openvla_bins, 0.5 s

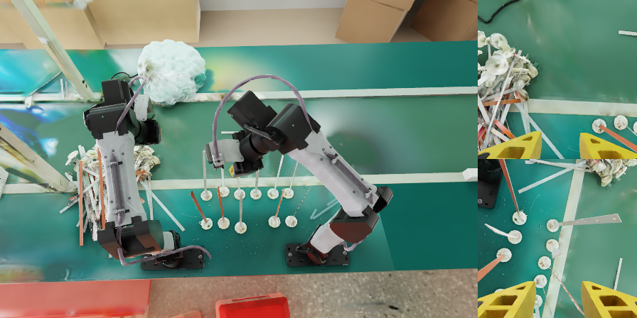R -18 8 743, -49 34 80, -25 -94 24, 32. L -256 -66 829, 4 5 100, 100 -8 -4, 26. Camera 980, -1 -49 -87

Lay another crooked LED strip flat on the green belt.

122 132 130 128 127 121 84 127 129 125 131 128 132 72
